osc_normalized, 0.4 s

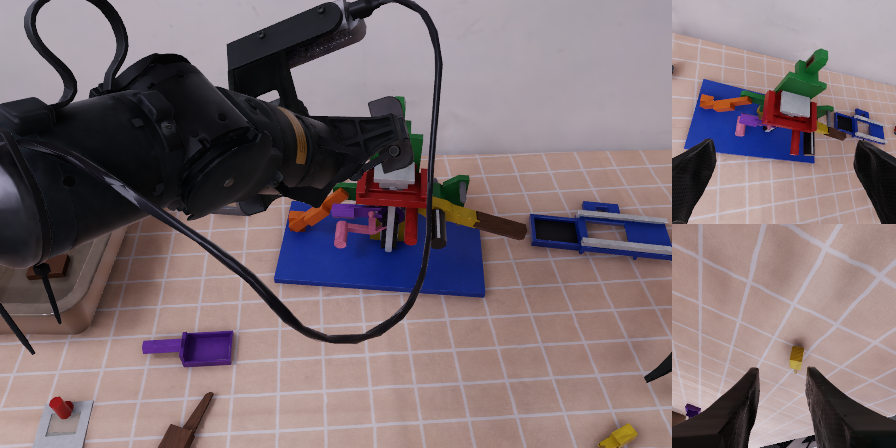R 245 -278 64, 1 50 -87, -88 -40 -24, 31. L 387 22 225, 67 -34 -66, -6 -91 40, 100. Camera 14 18 543, 68 2 -73, -1 -100 -3

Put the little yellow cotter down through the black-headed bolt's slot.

[-0.026, 0.057, -0.121, -0.030, 0.193, -0.010, 0.38, 0.000, 0.000, 0.000, 0.000, 0.000, 0.000, -1.00]
